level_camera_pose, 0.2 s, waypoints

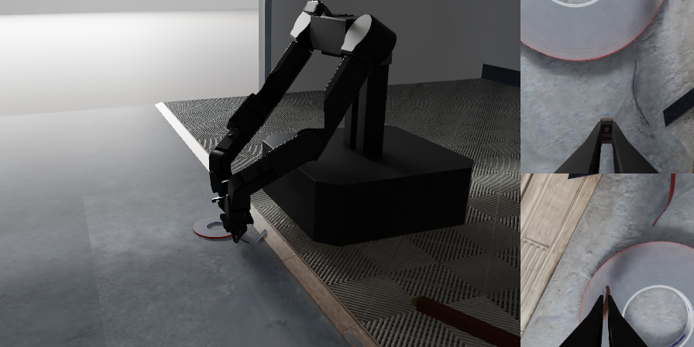R -101 855 1860, 27 93 -26, -68 0 -74, 4. L -84 854 1694, -7 96 27, 95 -2 30, 10. Camera 883, 0 34 94, 100 0 0
R475714715527593474432500426004 L479713673493596527595498530010

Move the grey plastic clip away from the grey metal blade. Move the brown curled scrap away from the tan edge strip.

R474714716527593475432501427000 L474712677482595526581499558005
